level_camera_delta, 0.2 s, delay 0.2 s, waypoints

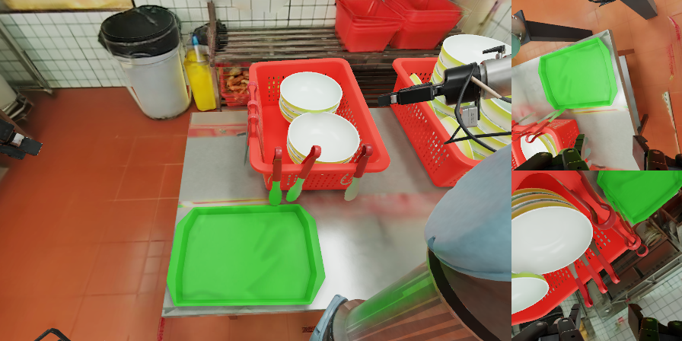R 302 376 488, -83 48 28, -51 -45 -73, 55. L -392 323 284, 50 85 16, -86 47 23, 54. Camera 745, 0 80 60, 100 0 0

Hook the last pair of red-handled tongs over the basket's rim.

R504499499500499500501 L500500500500500500499
